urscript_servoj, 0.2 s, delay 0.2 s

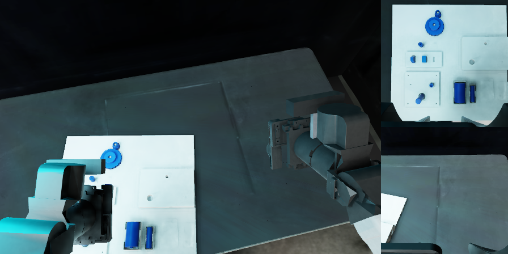R joints -1 73 70 -41 -1 0, 335 -253 218, 72 0 -69, -1 -100 -1, 73. L joints -17 81 78 -66 -2 -5, 263 174 184, 36 -8 -93, -21 -98 1, 47. Camera 145 9 794, 44 -11 -89, -22 -98 1
servoj([-0.0158, 1.2668, 1.2295, -0.7215, -0.0109, 0.0011]) # right
rq_move(3) # right
servoj([-0.2954, 1.4074, 1.3669, -1.1509, -0.0285, -0.0808]) # left
rq_move(91) # left

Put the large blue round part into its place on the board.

servoj([-0.3197, 1.3274, 1.3411, -1.1959, -0.0419, -0.1046]) # left
